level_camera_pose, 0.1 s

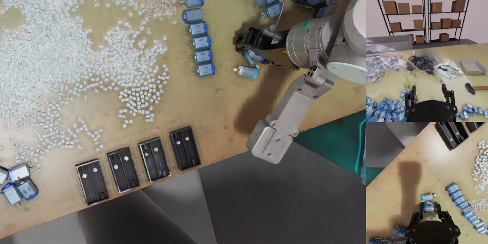R 323 663 44, 1 100 0, -92 1 38, 35. L -196 440 175, -15 26 95, 99 1 15, 70. Camera 694, 30 95 -8, 95 -30 0
R581666261501600500408501538035 L451610294485526595599501515070

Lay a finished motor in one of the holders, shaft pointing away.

R581665261501600500407501538030
